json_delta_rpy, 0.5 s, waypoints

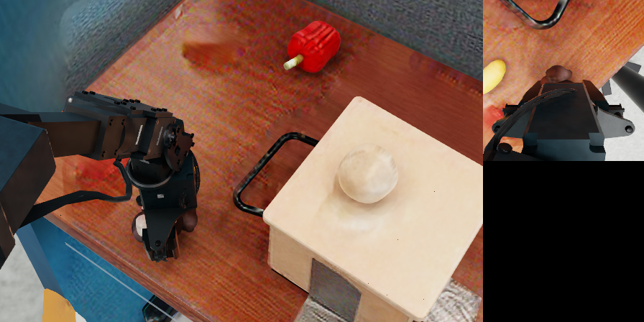R 215 89 30, 3 0 -100, -70 -71 -2, 43. Camera 4 -192 638, 43 37 -82, 66 -75 0

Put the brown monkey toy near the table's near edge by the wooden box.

{"arm": {"position": {"x": -0.9, "y": 0.1, "z": -16.9}, "rotation": {"roll": 0.2, "pitch": 0.7, "yaw": -0.7}, "grip": 1.00}}
